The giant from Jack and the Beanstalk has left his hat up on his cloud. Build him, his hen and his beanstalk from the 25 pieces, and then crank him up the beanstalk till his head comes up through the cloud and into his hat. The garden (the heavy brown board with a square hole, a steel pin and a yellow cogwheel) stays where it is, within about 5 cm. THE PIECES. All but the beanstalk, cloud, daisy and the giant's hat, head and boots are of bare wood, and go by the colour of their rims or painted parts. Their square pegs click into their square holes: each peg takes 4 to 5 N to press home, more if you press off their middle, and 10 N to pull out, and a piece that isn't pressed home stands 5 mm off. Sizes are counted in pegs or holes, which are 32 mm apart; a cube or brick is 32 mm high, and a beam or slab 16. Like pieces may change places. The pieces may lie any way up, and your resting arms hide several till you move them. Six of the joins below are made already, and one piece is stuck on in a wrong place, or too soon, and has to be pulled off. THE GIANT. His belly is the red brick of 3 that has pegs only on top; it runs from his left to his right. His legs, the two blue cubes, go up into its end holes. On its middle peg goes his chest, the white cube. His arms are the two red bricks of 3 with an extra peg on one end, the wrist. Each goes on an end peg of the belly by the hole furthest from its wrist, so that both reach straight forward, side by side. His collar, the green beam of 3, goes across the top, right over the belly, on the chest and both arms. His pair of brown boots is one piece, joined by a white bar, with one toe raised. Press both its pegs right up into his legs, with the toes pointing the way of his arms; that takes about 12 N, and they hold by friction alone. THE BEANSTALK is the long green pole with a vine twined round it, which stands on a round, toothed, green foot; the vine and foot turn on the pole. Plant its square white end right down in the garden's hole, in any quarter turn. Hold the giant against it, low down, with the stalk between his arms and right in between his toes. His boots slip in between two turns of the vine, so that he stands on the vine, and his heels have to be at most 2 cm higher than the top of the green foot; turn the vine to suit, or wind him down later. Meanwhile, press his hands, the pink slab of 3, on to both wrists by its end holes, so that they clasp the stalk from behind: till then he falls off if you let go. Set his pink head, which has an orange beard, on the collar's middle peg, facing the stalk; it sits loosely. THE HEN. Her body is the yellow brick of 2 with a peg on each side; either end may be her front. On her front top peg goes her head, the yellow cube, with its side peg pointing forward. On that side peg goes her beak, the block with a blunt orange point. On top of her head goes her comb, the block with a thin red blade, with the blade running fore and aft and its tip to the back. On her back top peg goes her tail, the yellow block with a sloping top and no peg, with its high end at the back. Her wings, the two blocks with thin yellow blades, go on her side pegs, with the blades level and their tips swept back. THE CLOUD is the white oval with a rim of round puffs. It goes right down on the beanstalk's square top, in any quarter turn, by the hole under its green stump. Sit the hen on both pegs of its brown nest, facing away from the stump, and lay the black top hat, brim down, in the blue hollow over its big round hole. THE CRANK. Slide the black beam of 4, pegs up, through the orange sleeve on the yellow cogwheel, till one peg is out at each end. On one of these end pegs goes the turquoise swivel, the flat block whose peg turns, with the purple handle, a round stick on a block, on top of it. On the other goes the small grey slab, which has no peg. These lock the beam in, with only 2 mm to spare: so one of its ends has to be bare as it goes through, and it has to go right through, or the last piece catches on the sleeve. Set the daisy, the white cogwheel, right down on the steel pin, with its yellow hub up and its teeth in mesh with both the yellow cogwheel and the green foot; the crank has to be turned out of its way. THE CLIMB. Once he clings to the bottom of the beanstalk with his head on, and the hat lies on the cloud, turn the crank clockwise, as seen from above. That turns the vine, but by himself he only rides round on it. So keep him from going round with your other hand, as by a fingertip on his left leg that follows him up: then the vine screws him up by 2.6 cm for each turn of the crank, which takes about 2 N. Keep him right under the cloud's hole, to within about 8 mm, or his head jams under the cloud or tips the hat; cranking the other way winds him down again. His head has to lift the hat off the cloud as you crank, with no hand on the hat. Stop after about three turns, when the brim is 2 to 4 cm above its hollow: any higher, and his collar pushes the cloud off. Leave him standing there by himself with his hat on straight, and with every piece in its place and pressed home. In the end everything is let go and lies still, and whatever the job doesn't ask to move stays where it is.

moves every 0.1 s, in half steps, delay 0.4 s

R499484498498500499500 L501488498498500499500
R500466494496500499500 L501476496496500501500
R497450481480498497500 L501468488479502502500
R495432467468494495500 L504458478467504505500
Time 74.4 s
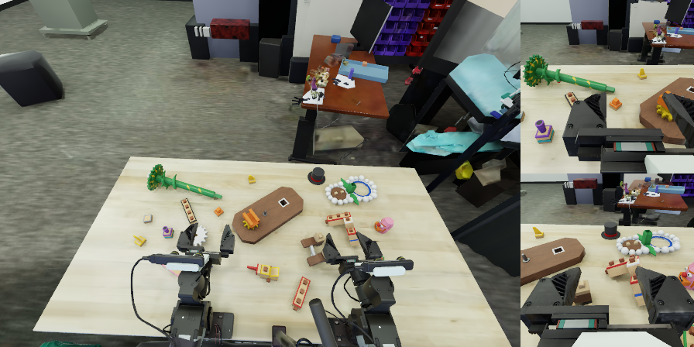C551 R577683330495509599600500505094 L461675334505501600600501495093

R490402462467492493500 L505430474465504505500
R486398461467490493500 L506420472467506505500
R493424459457492492493 L506430471463506506500
R502450457448494494493 L507442469459506505500
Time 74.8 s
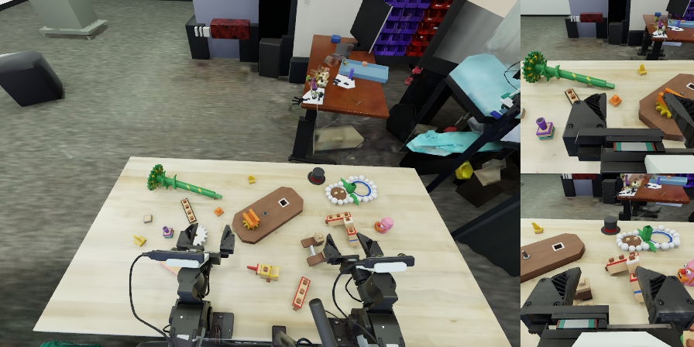C551 R577680329495517598600499505094 L461673333506508599600502494093

R521490456433500494475 L501476467448504506485
R538518454422508497479 L495506467436502507485
R547526465423512499475 L486534469426498506474
R551518475431514503485 L478548467420496505481
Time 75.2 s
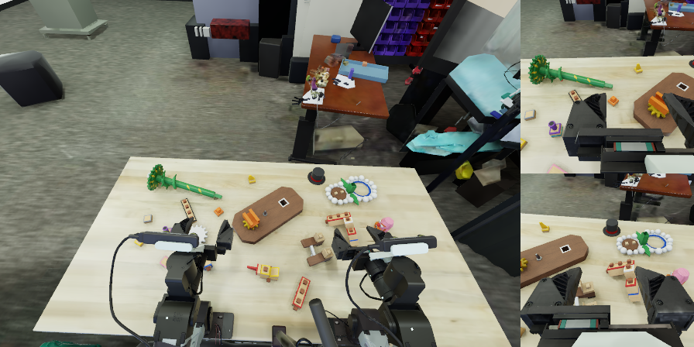C551 R577661325493531595600497508089 L461657330507522597600502492093

R542506485451510503490 L476542475429496503480
R530494490468506503500 L476526481439496502490
R508494486482500503500 L485510487458498501494
R497486482493498502500 L490498491473500501500
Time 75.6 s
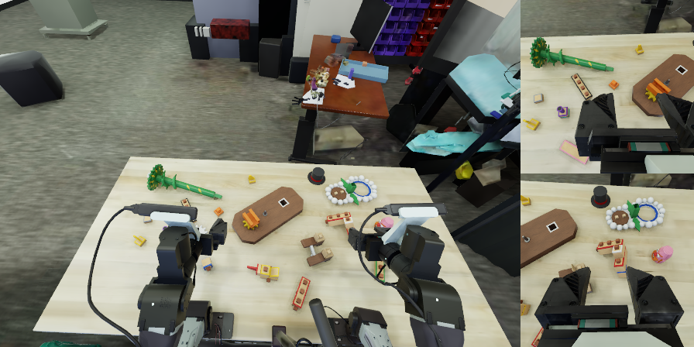C551 R585659323501562578600497501057 L460653328505549587600503492066

R490488485 L495498488485500500500
R491488489 L498494485494500500500
R491486493 L501490488
R491484493 L501490490
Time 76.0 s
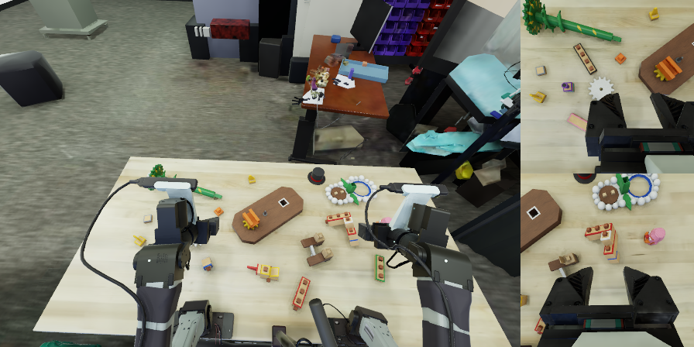C551 R591660324505576565600497496051 L456657329502573568600502495051

R493484496 L500488494
R493484496 L500488494
R493484496 L499488496
R493484496 L499488496
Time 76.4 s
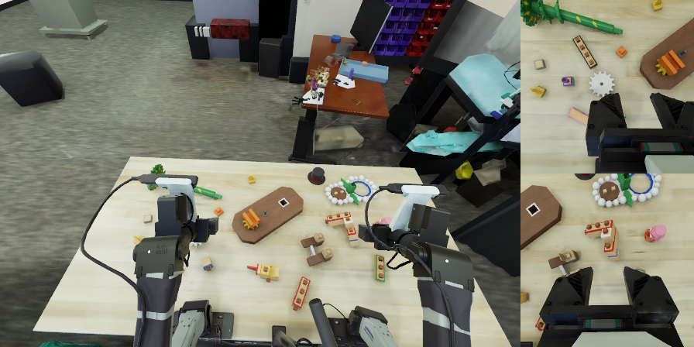C551 R591661323504577564600498496051 L455658328501577564600502496050

R493484496 L499488496
R493486496 L499488496
R495490496 L499488496
R497496497 L499488496
R499496498 L501492496
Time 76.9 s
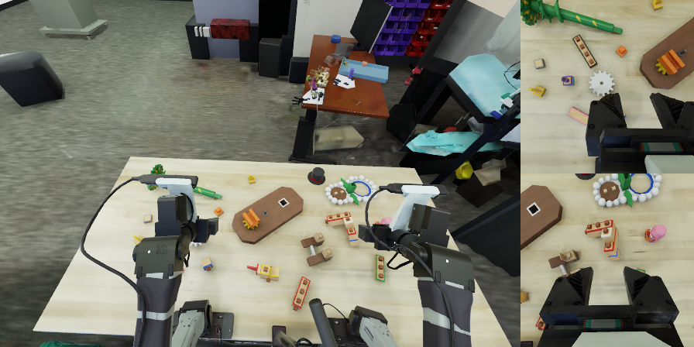C551 R591660323504577564600498496051 L455658328501577564600502496050

R499496498 L501496496
R499496498
hold
hold
